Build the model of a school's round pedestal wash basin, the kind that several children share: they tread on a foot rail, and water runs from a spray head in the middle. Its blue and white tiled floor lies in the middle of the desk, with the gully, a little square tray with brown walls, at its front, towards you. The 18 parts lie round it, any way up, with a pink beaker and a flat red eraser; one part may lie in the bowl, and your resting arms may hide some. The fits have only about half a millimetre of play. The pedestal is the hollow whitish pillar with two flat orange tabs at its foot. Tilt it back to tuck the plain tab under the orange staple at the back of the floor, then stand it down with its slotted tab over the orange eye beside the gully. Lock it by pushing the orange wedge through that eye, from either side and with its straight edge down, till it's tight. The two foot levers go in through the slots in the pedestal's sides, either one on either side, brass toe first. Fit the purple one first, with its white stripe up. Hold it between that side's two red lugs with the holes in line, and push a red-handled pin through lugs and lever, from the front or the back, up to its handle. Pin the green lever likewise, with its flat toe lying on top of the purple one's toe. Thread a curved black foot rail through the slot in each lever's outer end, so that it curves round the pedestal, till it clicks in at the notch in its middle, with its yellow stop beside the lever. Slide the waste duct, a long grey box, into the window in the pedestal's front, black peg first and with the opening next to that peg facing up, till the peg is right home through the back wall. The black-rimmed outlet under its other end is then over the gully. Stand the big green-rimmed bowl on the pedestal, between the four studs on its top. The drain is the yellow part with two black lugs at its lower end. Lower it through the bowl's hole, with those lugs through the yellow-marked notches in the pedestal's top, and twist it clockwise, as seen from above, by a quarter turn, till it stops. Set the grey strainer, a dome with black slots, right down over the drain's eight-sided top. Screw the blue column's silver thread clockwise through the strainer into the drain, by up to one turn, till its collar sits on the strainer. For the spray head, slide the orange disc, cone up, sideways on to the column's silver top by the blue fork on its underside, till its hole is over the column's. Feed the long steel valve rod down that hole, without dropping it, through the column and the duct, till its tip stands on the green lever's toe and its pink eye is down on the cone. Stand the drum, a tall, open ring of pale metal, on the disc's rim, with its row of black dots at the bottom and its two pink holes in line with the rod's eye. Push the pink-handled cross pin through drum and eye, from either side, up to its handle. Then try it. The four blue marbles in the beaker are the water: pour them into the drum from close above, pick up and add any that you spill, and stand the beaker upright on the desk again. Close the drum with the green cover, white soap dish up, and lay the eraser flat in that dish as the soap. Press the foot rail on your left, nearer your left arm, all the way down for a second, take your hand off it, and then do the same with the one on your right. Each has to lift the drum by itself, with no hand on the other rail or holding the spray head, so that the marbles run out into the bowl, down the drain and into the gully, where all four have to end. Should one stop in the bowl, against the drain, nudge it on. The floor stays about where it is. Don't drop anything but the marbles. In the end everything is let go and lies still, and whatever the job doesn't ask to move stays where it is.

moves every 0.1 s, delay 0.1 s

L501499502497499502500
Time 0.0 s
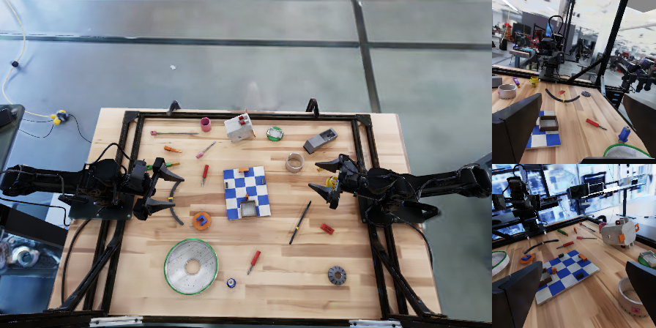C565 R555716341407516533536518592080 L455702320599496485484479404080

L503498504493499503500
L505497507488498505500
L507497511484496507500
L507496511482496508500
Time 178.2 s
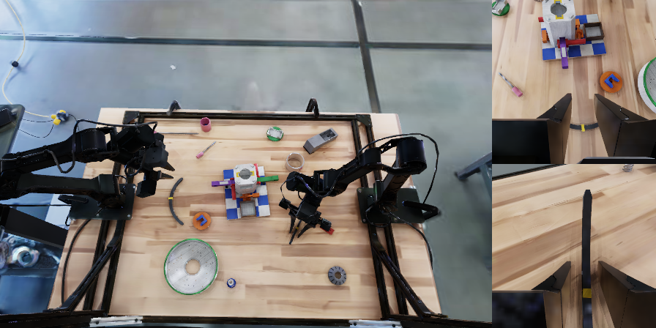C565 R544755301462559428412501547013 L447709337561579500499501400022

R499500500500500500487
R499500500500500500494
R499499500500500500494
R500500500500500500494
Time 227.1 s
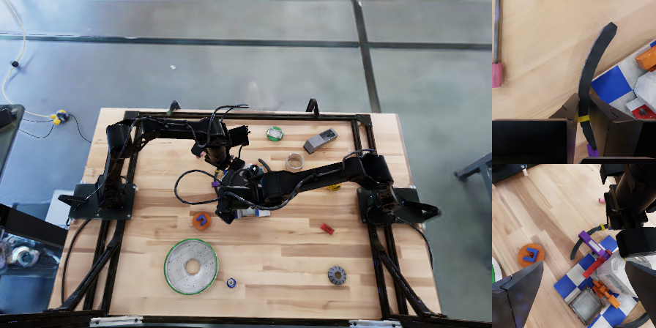C565 R490716327451578539558496581079 L479749361500600503588502452009

L498500496500495500492
L498501495500494500492
L498500496500495500492
L498500495500495500492
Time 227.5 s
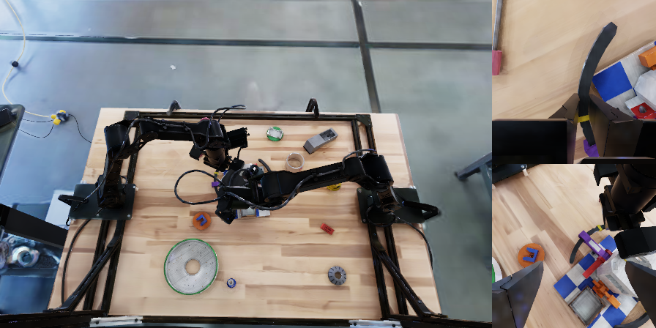C565 R490716327451578539558496581079 L478749359499600503591502458009

L499500495500495499492
L498500496500495500492
L498500496500495500492
L499500495500495500492
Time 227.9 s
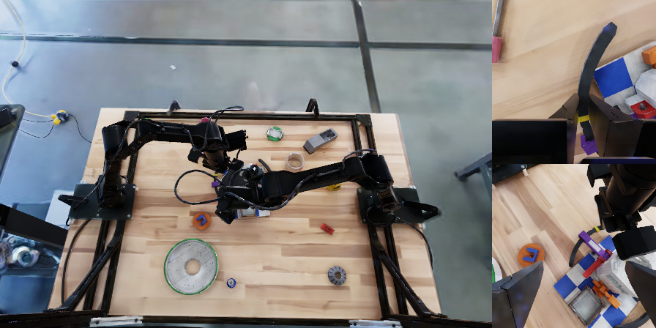C565 R490716327451578539558496581079 L477749357500600503593501465009

L499500495500495500492
L498501495499495500492
L498501496500495500492
L499500496500495500492
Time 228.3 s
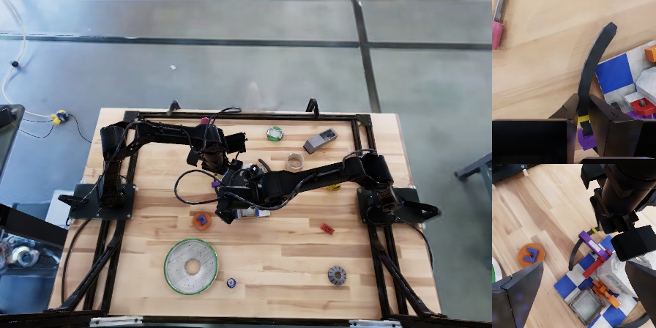C565 R490716327451578539558496581079 L476749356500600503596501471009

L499500495500495500492
L499500495500495500492
L499500495500495500492
L499500495500495500492
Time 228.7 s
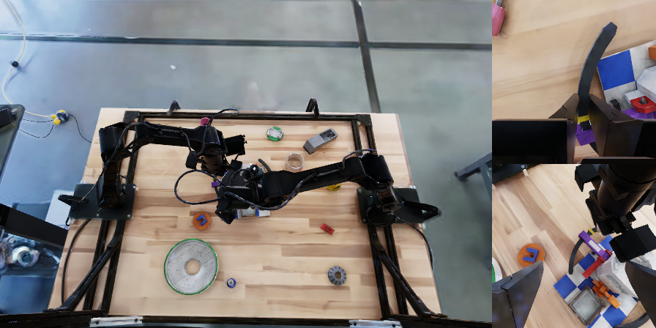C565 R490716327451578539558496581079 L476749354500600503598501478009

L500500495500495500492
L499500495500495500492
L499500496500495500492
L499500497
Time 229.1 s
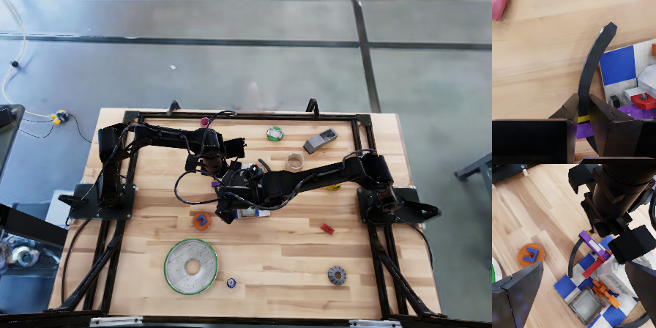C565 R490716327451578539558496581079 L476749352499600503599501485009

hold
hold
hold
hold
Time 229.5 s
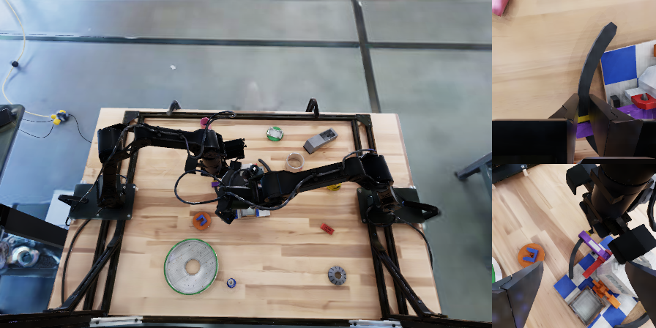C565 R490716327451578539558496581079 L475749352499600503599501486009

L500500500500500500514
L500500500500500500510
L500500500500500500507
hold
hold
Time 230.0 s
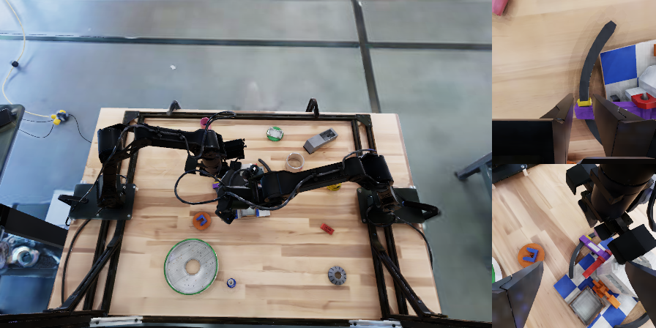C565 R490716327451578539558496581079 L475749352499600503599501486019

hold
R504501503500503499500
R508503507500507499500
R511503510500509500500 L501497501
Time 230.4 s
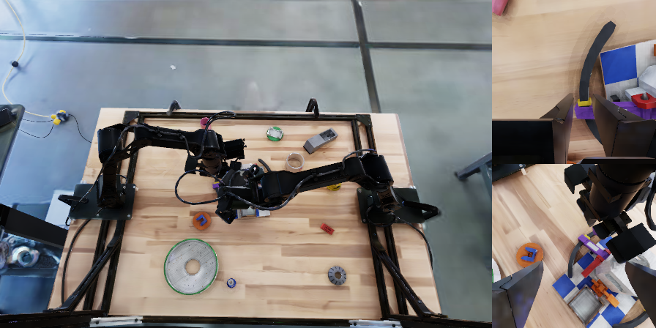C565 R491717328454579541561495579079 L475749352499600503599501486019

R511503511500509501500 L500495500
R511502510499509500500 L500494499
R511503510499509500500 L500494500
R507501507500506500500 L501495500
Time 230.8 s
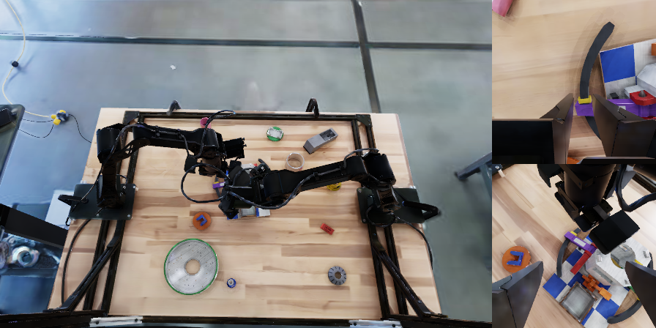C565 R496718332459579546571496571079 L475747352499600503599501486019

R507502507500506500500 L499493501
R509502508500507500500 L498490501
R512503510499509501500 L497487501501500499500
R512503510499509501500 L497487501
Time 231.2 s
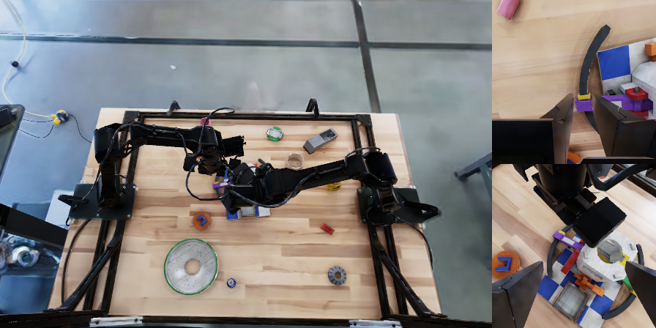C565 R500719335463579550577496564079 L474743352499600503599501486019

R509502507499507501500 L496491501501500499500
R509503507500507500500 L495493499502501497500
R510502509500507500500 L492494497504502496500
R511504511499508500500 L491495497505502496500
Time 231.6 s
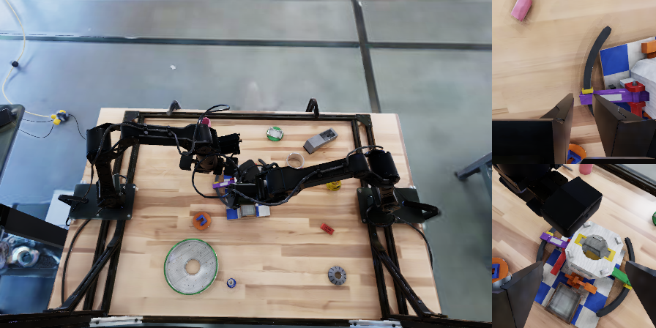C565 R504720338468579553583497555079 L472740352503600506599498485019

R511503510499509501500 L491495497506502497500
R509503508500508500500 L493495498505502497500
R510502508500507500500 L494496497505503497500
R510502509499507501500 L495497495505504496500
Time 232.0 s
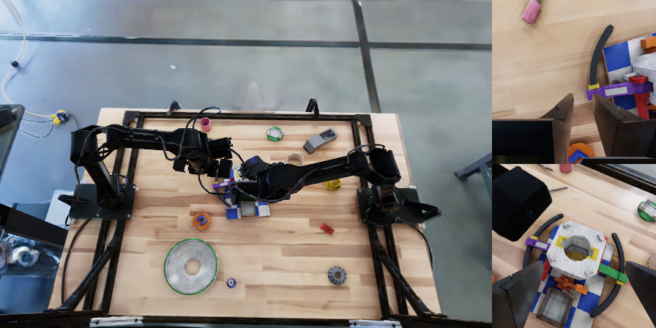C565 R508721341474579556589497546079 L469737350508599512598494482019

R511504511499508501500 L495497494506504496500
R511503511500509501500 L494496495507504496500
R510502508500508500500 L495497496506503497500
R510502508499507500500 L496497495505503497500
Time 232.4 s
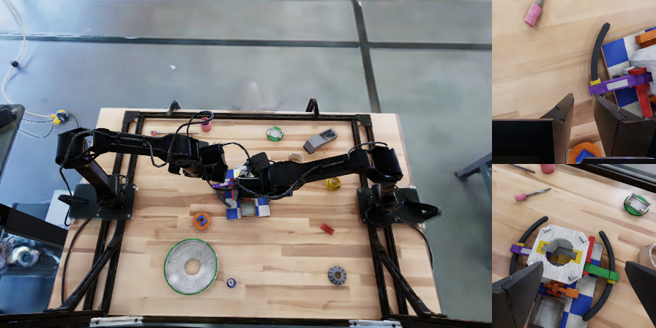C565 R513722345480579558594498535079 L467736348514597520596491475019

R510502509499508500500 L497497495506504496500
R510503510499509501500 L497498495506505496500
R511503510500509501500 L497498495506505496500
R509503508500507501500 L497498496505503496500
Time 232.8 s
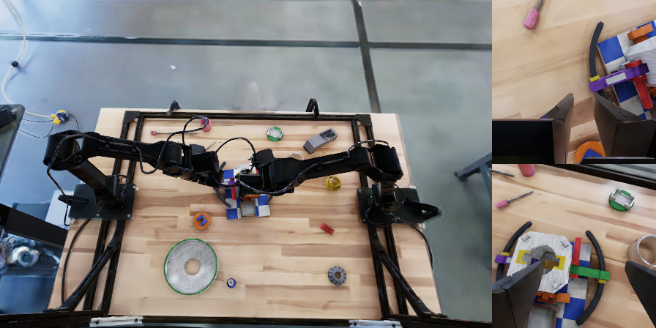C565 R517724348486579559597499525079 L466735346521594526594488469019

R509502508500507500500 L497498495505503496500
R510503509499508500500 L498498495506504496500
R511503510499509501500 L498498495506505496500
R512503510499509501500 L498498494506505495500
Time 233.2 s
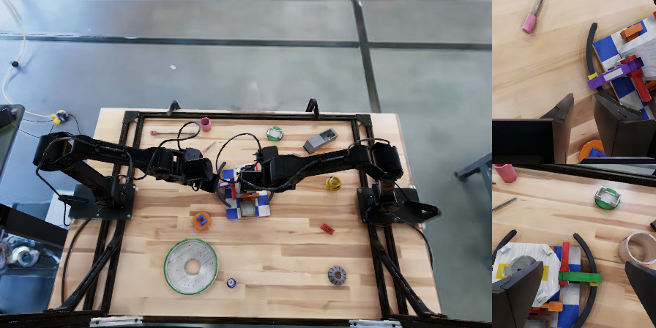C565 R521725352492580560599499514079 L465734344528591532591485462019

R510502507499507500500 L498499495505504496500
R509502508500506500500 L499499496505503496540
R510503509500507500500 L499499496505504496540
R511503510499509501500 L499499495506505495540
